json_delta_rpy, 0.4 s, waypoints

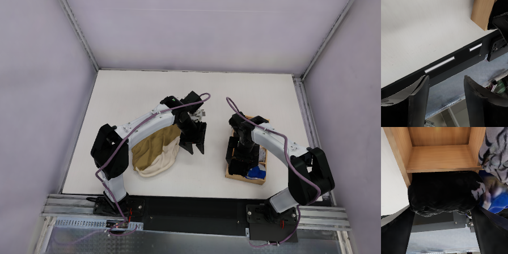R 180 -177 75, -3 -1 -100, -18 -98 2, 70. L 213 -2 145, -8 -43 -90, -13 -89 44, 40. Camera -168 7 973, 50 3 -87, 5 -100 0

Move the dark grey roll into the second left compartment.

{"right": {"position": {"x": 9.3, "y": -5.0, "z": 54.1}, "rotation": {"roll": 0.8, "pitch": -1.1, "yaw": 0.4}}, "left": {"position": {"x": 0.3, "y": -0.3, "z": 0.5}, "rotation": {"roll": -0.4, "pitch": -0.2, "yaw": -0.3}}}
